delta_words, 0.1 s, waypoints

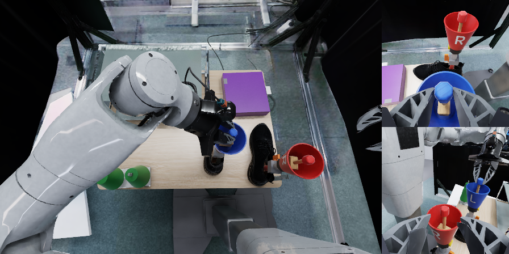R 380 368 101, -87 34 -37, -39 0 92, 41. L 100 422 126, 70 71 -8, -10 -1 -100, 21. Camera 792, 0 95 32, 100 0 0

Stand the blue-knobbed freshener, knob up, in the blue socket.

R left 1 tipaway 0 open 1 L left 1 down 10 near 1 tipaway 0 close 21
